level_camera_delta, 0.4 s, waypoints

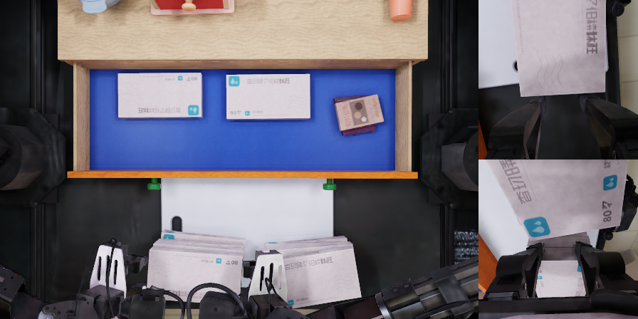R 6 645 -217, -35 94 3, -7 1 -100, 35. L -182 641 -208, 35 94 -2, -8 1 -100, 35. Camera 755, -1 100 -1, 100 1 0

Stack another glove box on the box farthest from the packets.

R488473513500503503499 L509477508500498498499
